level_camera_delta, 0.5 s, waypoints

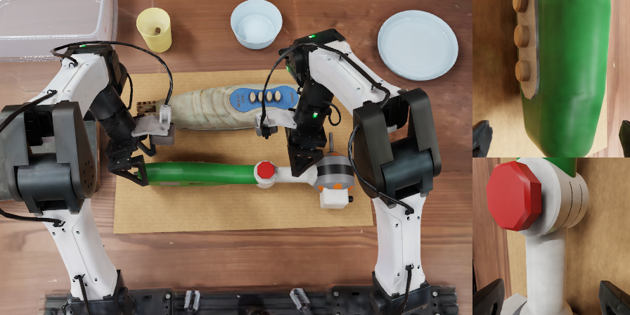R 109 846 267, -20 81 -56, 0 57 82, 64. L -191 851 259, 35 79 -50, -2 -53 -85, 87. Camera 917, -1 95 31, 100 1 0

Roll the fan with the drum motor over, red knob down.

R497536479488499500501 L510535476483496502499
